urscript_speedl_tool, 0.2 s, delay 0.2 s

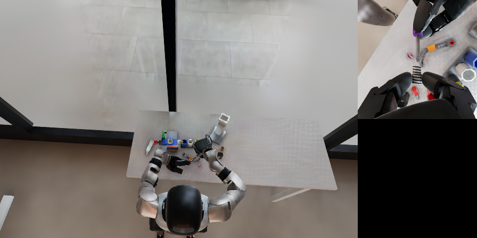R 122 1127 403, -2 99 -12, -57 9 81, 14, tips -11 72 126, -11 94 124, -47 42 59. L 61 1163 357, 94 -25 -23, 31 92 24, 14, tips 5 73 122, 6 94 129, 45 42 56. Camera 1254, 1 88 48, 100 -1 0

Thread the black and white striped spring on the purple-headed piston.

speedl(in_tool([0.009, 0.002, 0.005, 0.00, 0.00, 0.00]), a=5) # right
rq_move(255) # right
set_thumb([0.000, 0.000, 0.000]) # right
set_index([0.000, 0.000, 0.000]) # right
set_middle([0.000, 0.000, 0.000]) # right
speedl(in_tool([0.000, 0.000, 0.000, 0.00, 0.00, 0.00]), a=5) # left
rq_move(255) # left
set_thumb([0.000, 0.000, 0.000]) # left
set_index([0.000, 0.000, 0.000]) # left
set_middle([0.000, 0.000, 0.000]) # left
